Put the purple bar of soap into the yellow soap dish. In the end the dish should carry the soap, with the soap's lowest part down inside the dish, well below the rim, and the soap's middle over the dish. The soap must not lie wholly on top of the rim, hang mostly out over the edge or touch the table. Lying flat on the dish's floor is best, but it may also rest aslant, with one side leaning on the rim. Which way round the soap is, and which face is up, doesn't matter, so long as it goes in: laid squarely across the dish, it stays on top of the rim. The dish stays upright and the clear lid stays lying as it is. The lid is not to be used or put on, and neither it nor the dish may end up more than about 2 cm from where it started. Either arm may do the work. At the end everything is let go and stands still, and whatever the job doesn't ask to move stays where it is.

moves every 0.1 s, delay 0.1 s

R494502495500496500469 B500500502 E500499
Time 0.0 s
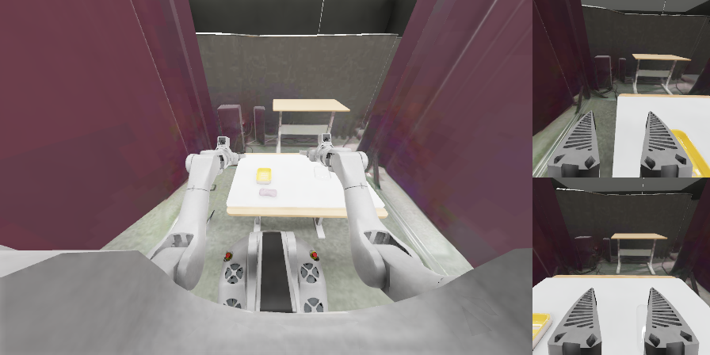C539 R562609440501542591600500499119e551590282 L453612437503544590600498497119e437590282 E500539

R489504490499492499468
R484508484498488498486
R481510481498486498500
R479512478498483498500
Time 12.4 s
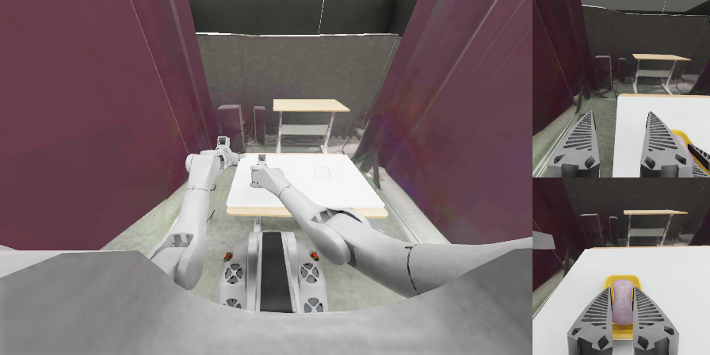C539 R494639432504557582600500495049e528578287 L453612437503545589600498497119e437590282 E500539

R501491500
R501483499
R500474494500500500506
R500470488499500500506
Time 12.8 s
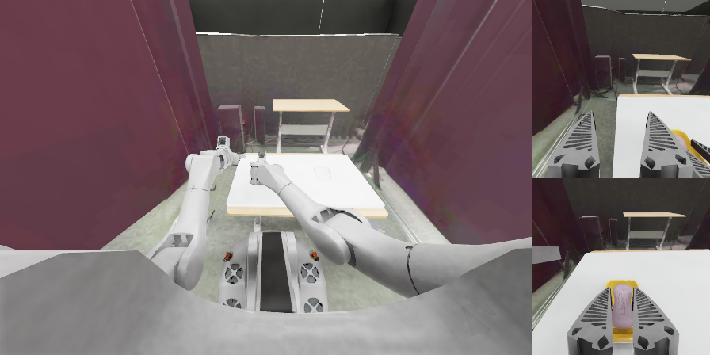C539 R494633432505557582600500495050e528579286 L453612437503545589600498497119e437590282 E500539

R499472477499500500540
R497473468499500500540
R497488476499499501540
R496499490499499501532
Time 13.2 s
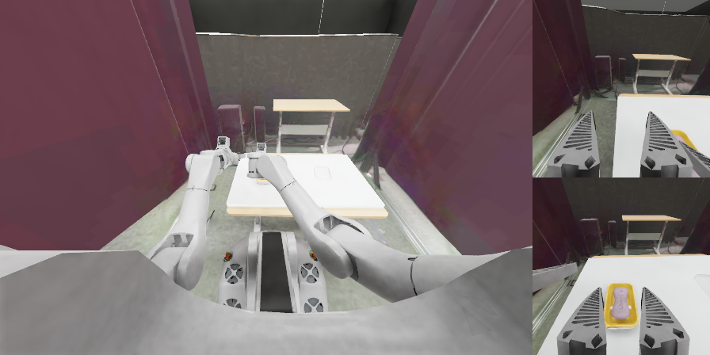C539 R494621424505557582600500494094e528582282 L453612437503545589600498497119e437590282 E500539

R500504497499500500520
R499503498500500500507
R499502498
R499502498
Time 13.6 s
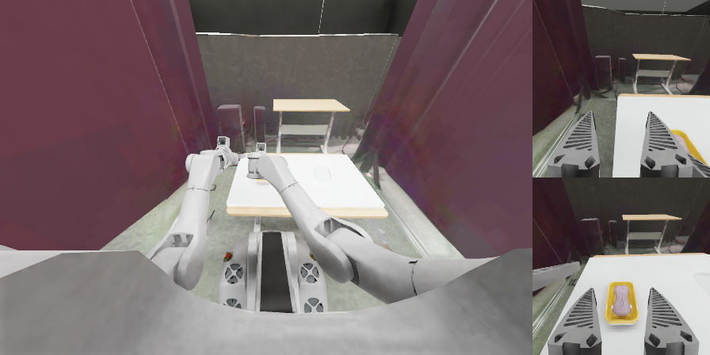C539 R494621423505557582600500494119e528582281 L453612437503545589600498497119e437590282 E500539

hold
hold
hold
hold
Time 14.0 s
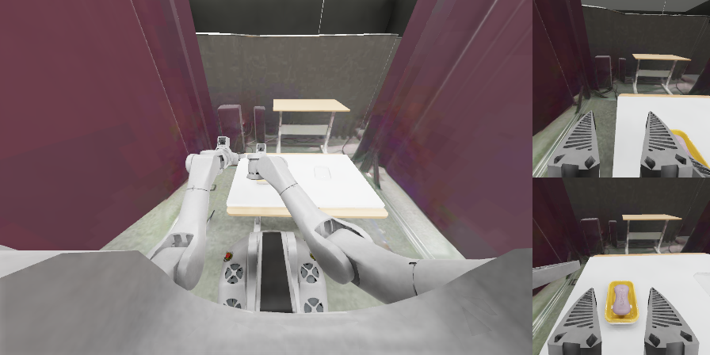C539 R494621422505557582600500494119e529583280 L453612437503545589600498497119e437590282 E500539

hold
hold
hold
hold
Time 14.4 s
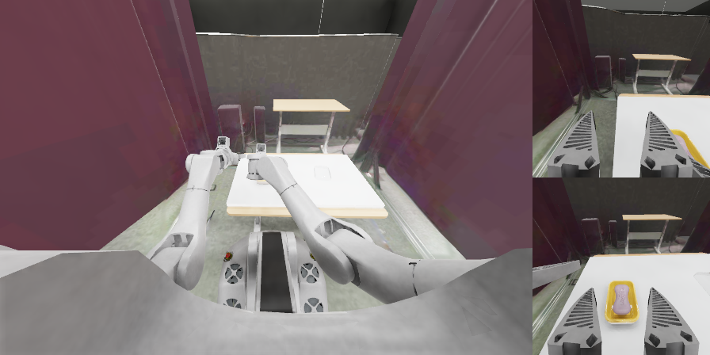C539 R494621422505557582600500494119e529583280 L453612437503545589600498497119e437590282 E500539

hold
hold
hold
hold
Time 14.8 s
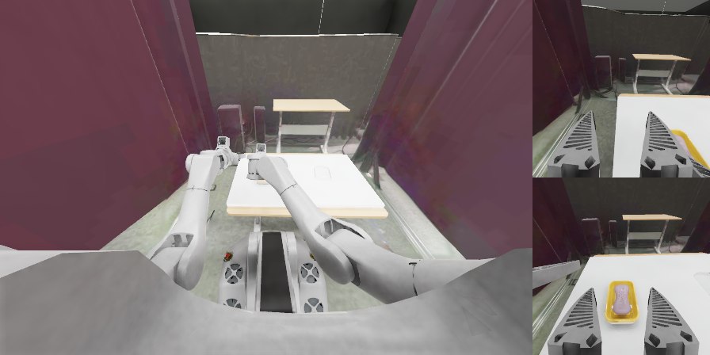C539 R494621422505557582600500494119e529583280 L453612437503545589600498497119e437590282 E500539

done
